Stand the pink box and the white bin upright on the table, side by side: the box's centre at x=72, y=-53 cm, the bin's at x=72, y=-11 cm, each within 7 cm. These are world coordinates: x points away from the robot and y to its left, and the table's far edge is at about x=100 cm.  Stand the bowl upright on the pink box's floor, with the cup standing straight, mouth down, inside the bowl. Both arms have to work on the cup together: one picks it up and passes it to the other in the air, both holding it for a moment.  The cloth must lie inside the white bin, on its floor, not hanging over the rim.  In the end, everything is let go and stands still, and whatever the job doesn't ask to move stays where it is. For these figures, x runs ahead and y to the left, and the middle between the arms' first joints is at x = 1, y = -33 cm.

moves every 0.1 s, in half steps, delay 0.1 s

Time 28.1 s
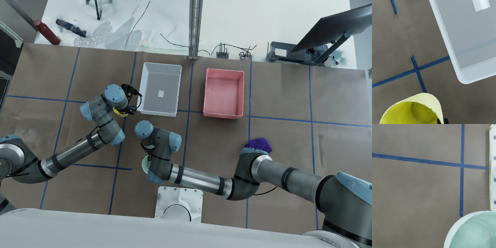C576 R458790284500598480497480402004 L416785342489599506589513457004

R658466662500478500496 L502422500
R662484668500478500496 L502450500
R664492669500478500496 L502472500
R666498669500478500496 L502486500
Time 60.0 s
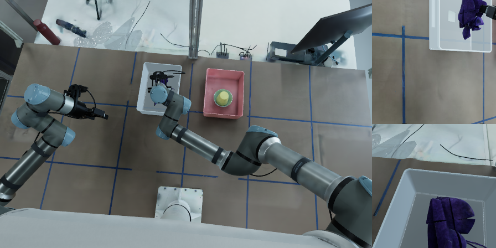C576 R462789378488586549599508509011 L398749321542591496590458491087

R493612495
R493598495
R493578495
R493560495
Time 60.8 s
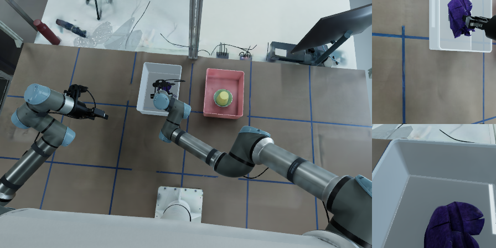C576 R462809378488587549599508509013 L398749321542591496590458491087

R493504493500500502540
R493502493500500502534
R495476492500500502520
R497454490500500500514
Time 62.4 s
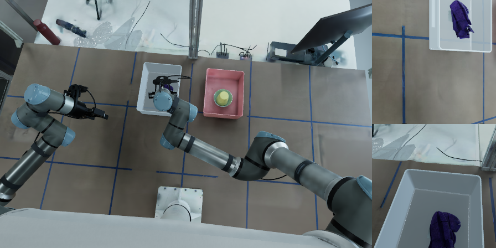C576 R468771364488586549599509509087 L398749321542591496590458491087

R499498492
R498502496
R496504498
R496504500
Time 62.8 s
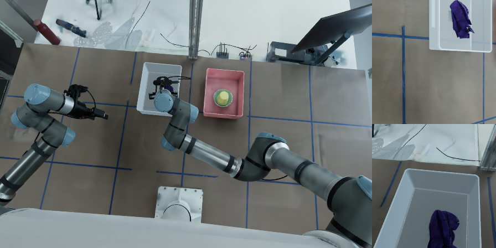C576 R469770363488586549599509509087 L398749321542591496590458491087

R496504500
R496504500
R496504500
R496506500
R496506500
R496506500
R496506502
R496504502
R496504502
hold
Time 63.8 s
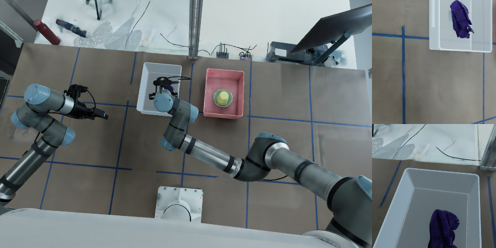C576 R469771363488586549599509509087 L398749321542591496590458491087

R496500500
R496498500
R496498500
R496498500
R496498500
R496498500
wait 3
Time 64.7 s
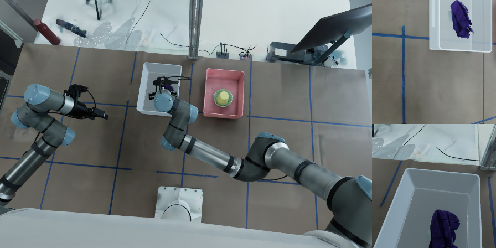C576 R469771363488586549599509509087 L398749321542591496590458491087

hold
hold
hold
hold
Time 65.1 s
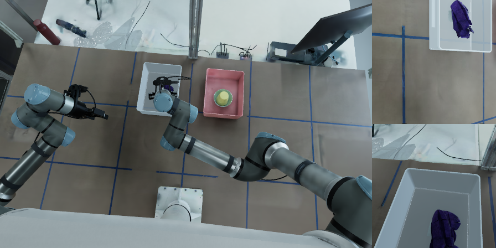C576 R468771363488586549599509509087 L398749321542591496590458491087

hold
hold
hold
hold
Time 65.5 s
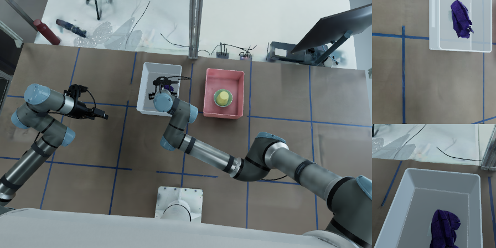C576 R468771363488586549599509509087 L398749321542591496590458491087

hold
hold
hold
hold
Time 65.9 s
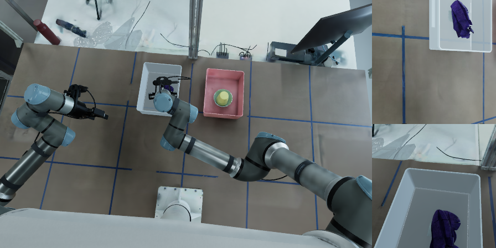C576 R468771363488586549599509509087 L398749321542591496590458491087

done
